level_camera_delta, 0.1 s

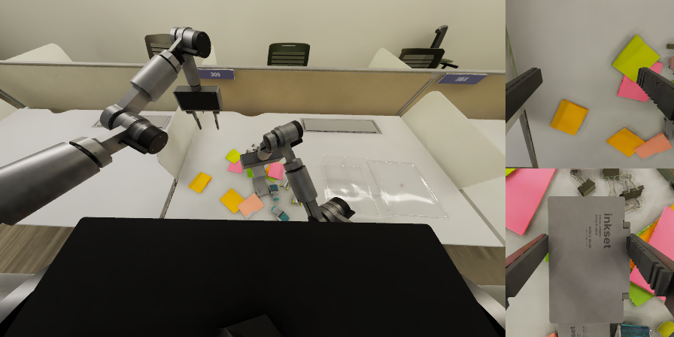R 21 568 381, -8 92 37, 97 -1 25, 59. L -201 445 514, 0 100 0, 100 0 -2, 75. Base. Head 0 58. Camera 637, 0 84 54, 100 0 0

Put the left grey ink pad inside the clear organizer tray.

R595493548501540500488 L500500500500500500499 B500500500 E500499
